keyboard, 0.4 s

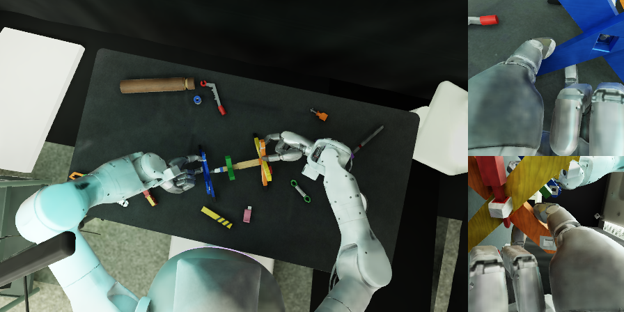R 91 1175 56, -89 22 -40, 16 -68 -72, 23, tips -48 -80 197, -46 -112 198, -27 -79 96, -7 -82 91, 12 -87 82. L -105 1220 28, 93 18 33, 11 71 -70, 24, tips -49 78 194, -50 113 194, -26 78 96, -7 82 92, 11 86 82. Camera 1287, 0 100 4, 100 0 0

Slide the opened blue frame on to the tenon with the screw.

R> x23 L> d6 w1 x24
